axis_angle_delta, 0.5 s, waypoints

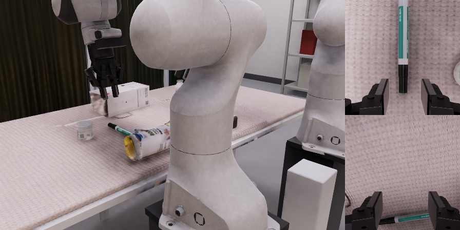R 405 -71 167, 7 40 -91, -98 17 0, 43. L 496 157 123, -26 -2 -97, -6 100 0, 31. Camera -364 622 376, 72 -61 -32, -64 -76 0

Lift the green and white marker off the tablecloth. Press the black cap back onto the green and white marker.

right position: 0.0 0.0 0.0; rotation: -0.22 -0.97 0.04 0.1; gripper: 4.3
left position: 0.0 -0.1 0.7; rotation: -0.88 0.47 -0.03 0.1; gripper: 3.1
